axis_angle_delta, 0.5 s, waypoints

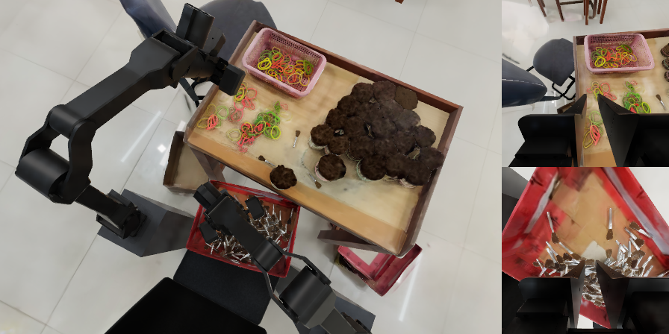R 125 63 57, 0 -4 -100, 80 -60 2, 16. L 450 259 307, 59 -8 -80, -12 -99 1, 17. Camera 106 10 921, 22 9 -97, 44 -90 1

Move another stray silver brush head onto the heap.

right position: -2.2 8.3 -1.2; rotation: -0.01 0.06 1.00 5.0; gripper: 1.6
left position: 0.0 0.1 0.0; rotation: 0.27 0.82 -0.50 0.7; gripper: 1.7
